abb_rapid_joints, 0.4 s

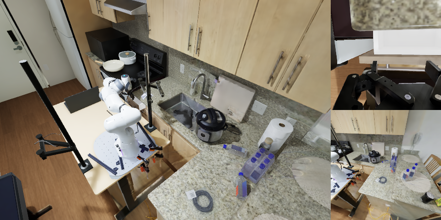R joints -9 -71 146 -69 43 142 -137, 433 665 163, 19 18 -97, -5 -98 -19, 88. Camera -324 -783 1353, 50 56 -66, 74 -67 0
MoveAbsJ [-8.7,-71.2,145.8,-69.2,43.4,142.4,-136.5], vmax, fine, tool0;
g_MoveTo 88.2;

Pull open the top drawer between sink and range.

MoveAbsJ [-18.3,-80.8,146.3,-49.7,41.9,133.5,-131.1], vmax, fine, tool0;
